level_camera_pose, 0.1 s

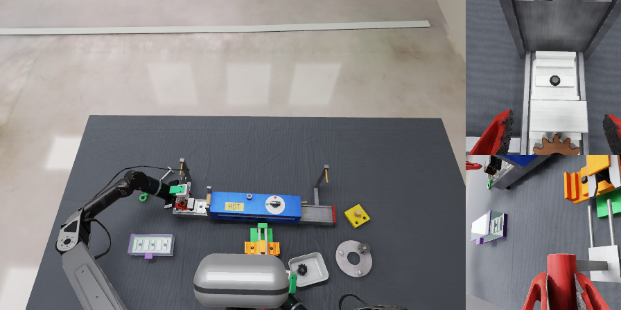R 79 1115 117, -56 54 63, 69 73 -1, 18. L -209 1136 419, 64 76 -5, -8 0 -100, 57. Camera 1261, -2 88 48, 100 2 0
R520779279444554563569573499018 L448784355564576495492500400057

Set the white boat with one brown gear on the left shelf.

R520779279444554563569573499000 L447783355564576494492499400058
